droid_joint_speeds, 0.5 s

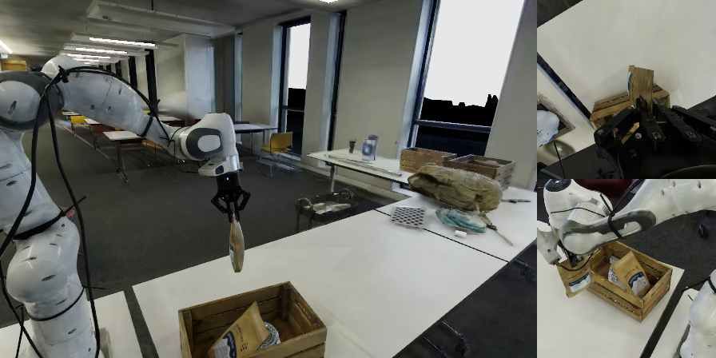R joints -7 -15 14 -133 -5 123 125, 485 40 324, 9 -13 -99, 90 -42 14, 12. Camera 72 -742 724, 55 79 -28, 83 -56 3

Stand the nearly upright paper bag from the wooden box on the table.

[0.06, 0.09, 0.10, -0.12, 0.03, 0.23, 0.14, 1.00]
